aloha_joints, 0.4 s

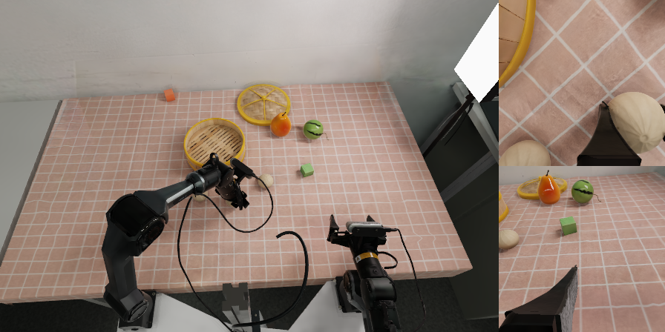R joints -2 0 2 -1 26 5, 171 -311 110, 91 -6 -40, -9 -100 -4, 100. L joints -41 112 -76 -1 47 4, 304 22 31, 13 -13 -98, -72 -70 0, 44. Camera -126 -10 912, 53 -3 -85, -7 -100 -1
[-0.722, 1.960, -1.325, -0.019, 0.821, 0.078, 0.44, -0.041, -0.003, 0.036, -0.021, 0.450, 0.081, 1.00]

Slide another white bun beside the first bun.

[-0.574, 1.966, -1.282, -0.115, 0.753, 0.384, 0.34, -0.041, -0.003, 0.036, -0.021, 0.450, 0.081, 1.00]
